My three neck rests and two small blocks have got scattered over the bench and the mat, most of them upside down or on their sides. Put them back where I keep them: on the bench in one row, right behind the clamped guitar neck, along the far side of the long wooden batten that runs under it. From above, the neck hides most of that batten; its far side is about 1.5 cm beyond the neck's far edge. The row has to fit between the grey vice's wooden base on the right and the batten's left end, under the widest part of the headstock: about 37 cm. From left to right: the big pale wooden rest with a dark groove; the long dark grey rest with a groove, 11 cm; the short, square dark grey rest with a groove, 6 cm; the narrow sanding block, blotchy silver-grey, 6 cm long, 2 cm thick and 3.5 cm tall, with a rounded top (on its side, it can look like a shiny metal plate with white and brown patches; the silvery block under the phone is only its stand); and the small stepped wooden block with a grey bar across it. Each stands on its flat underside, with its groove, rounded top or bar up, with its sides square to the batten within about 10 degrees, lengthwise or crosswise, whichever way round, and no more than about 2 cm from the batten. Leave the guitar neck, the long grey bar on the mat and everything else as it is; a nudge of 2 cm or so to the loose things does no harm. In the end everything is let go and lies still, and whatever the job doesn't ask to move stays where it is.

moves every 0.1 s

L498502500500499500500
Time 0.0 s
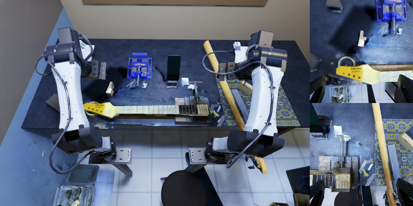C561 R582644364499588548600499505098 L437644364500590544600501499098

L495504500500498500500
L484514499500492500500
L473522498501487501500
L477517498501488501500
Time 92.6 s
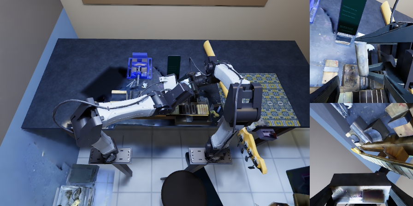C561 R531677371411546500535566434062 L530671361529561573590457500059

L501496501
L501496501
L501497501
L500498500
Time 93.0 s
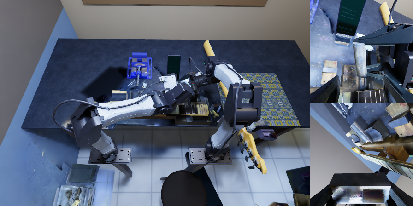C561 R531677371411546500534566433062 L531670361530561574590456499059

hold
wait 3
L499500506500500498500
L498500512500501496500
L499502517500501496500
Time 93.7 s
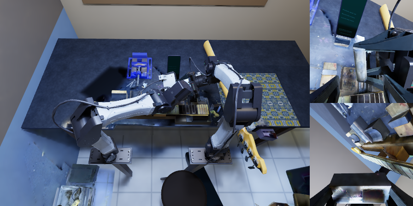C561 R531677371411546500534566433062 L530669364531560574589454500059

L501506517500502496500
L503508509499503498500
L505513506499503500500
L506516504499503501500
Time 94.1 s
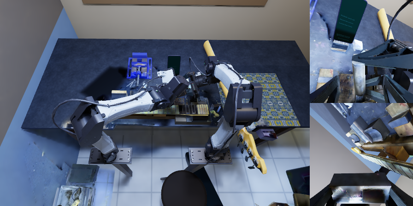C561 R531677371411546500534566433062 L531668369533558574587451500059

L505516505499502502500
L503514503
L502512503
L503511503
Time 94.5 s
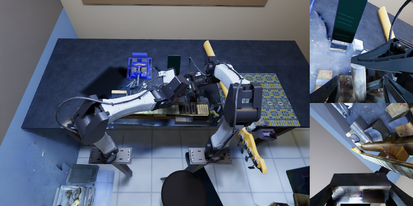C561 R531677371411546500534566433062 L532671370533559574588452499059

L503511504
L503511504
L503509503
L502507502
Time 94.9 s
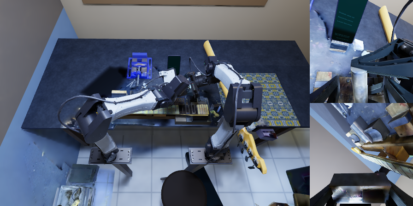C561 R531677371411546500534566433062 L532673371533559574588452500059

L501506501
L501505500
L501505499
L501505499499501500460
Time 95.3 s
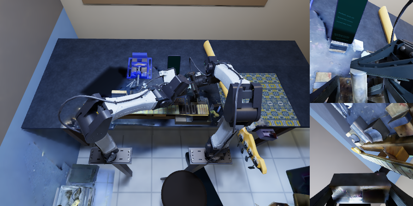C561 R531677371411546500534566433062 L532673372533559574588452499050

L501506499499501500460
L501506499499501501460
L501504499500501500479
L502503498500501500483
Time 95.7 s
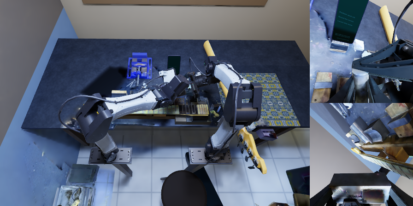C561 R531677371411546500534566433062 L532673372533559574588452500018

L502503498500501500483
L501502499500501500483
L500502499
L500502499
